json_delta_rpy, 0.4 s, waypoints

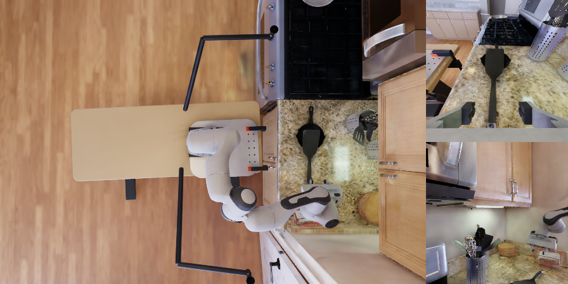R 563 -210 159, 1 63 -77, 100 1 2, 59. Camera -6 -58 1995, 0 3 -100, 100 1 0

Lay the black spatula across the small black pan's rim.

{"arm": {"position": {"x": -5.6, "y": 2.1, "z": 2.0}, "rotation": {"roll": 0.0, "pitch": 1.5, "yaw": -0.5}, "grip": 0.77}}
